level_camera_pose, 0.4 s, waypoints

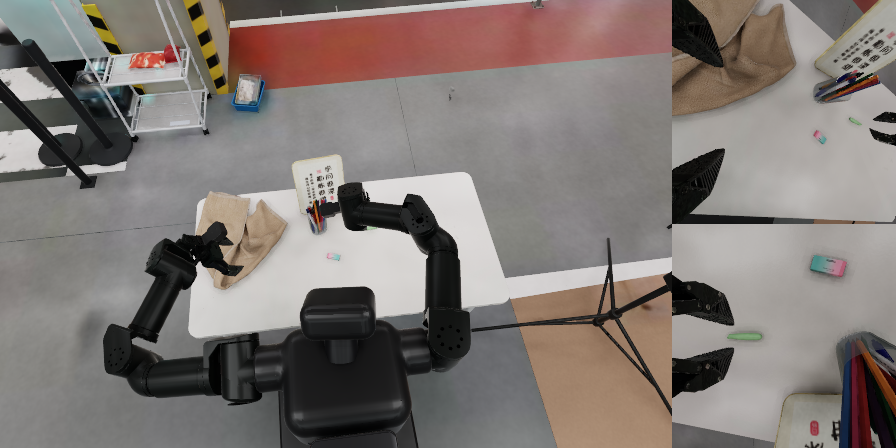R 74 1340 740, 16 97 19, -10 -18 98, 30. L -364 1269 566, 50 82 28, 47 0 -88, 95. Camera 1437, -2 88 48, 100 2 0
R518835435516597519490482598030 L409817392550582528547500412095

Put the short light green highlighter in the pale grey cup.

R518856439516597519490482598024
